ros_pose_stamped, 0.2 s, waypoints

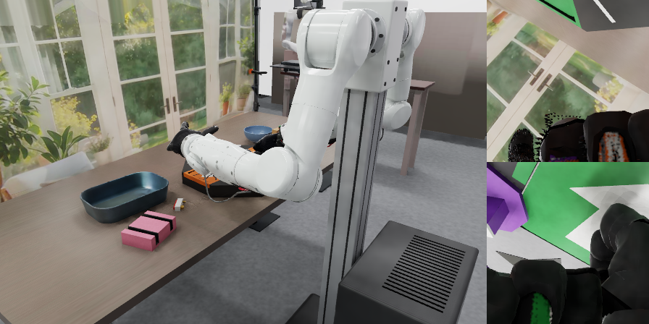R 314 0 54, 1 26 -97, -100 2 0, 0, tips 5 -151 186, 8 -141 174, 0 -131 118, 8 -123 102, 20 -127 101. L 489 107 155, 9 -96 -27, 99 11 -8, 91, tips -79 102 185, -60 221 188, -19 132 96, -3 134 89, 8 132 78. Camera -325 938 550, 56 -73 -38, -79 -61 0
right_pose: {position: {x: 0.3140, y: 0.0000, z: 0.0539}, orientation: {x: -0.695, y: 0.708, z: 0.091, w: 0.093}}
right_gripper: {position: 0.0000}
right_thumb: {thumb_x: 0.0053, thumb_y: -0.1508, thumb_z: 0.1856}
right_index: {index_x: 0.0083, index_y: -0.1405, index_z: 0.1736}
right_middle: {middle_x: 0.0003, middle_y: -0.1313, middle_z: 0.1184}
right_ring: {ring_x: 0.0084, ring_y: -0.1231, ring_z: 0.1024}
right_little: {little_x: 0.0202, little_y: -0.1269, little_z: 0.1009}
left_pose: {position: {x: 0.4889, y: 0.1070, z: 0.1548}, orientation: {x: 0.514, y: 0.610, z: -0.424, w: 0.429}}
left_gripper: {position: 0.0910}
left_thumb: {thumb_x: -0.0788, thumb_y: 0.1017, thumb_z: 0.1847}
left_index: {index_x: -0.0602, index_y: 0.2209, index_z: 0.1875}
left_middle: {middle_x: -0.0186, middle_y: 0.1323, middle_z: 0.0961}
left_ring: {ring_x: -0.0034, ring_y: 0.1338, ring_z: 0.0888}
left_little: {little_x: 0.0085, little_y: 0.1320, little_z: 0.0776}

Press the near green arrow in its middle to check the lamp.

right_pose: {position: {x: 0.3123, y: 0.0007, z: 0.0485}, orientation: {x: -0.695, y: 0.708, z: 0.092, w: 0.091}}
right_thumb: {thumb_x: 0.0051, thumb_y: -0.1508, thumb_z: 0.1856}
